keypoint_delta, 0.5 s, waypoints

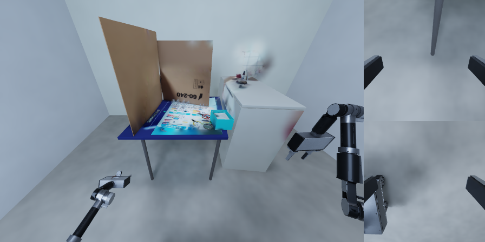R 613 511 423, -1 100 2, 100 1 7, 82. L -425 804 502, -3 67 74, 100 2 1, 82. Base. Head 0 32. Camera 674, 0 54 84, 100 0 0

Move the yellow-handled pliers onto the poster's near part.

R500500500500500501500500501 L500500500 B524505514
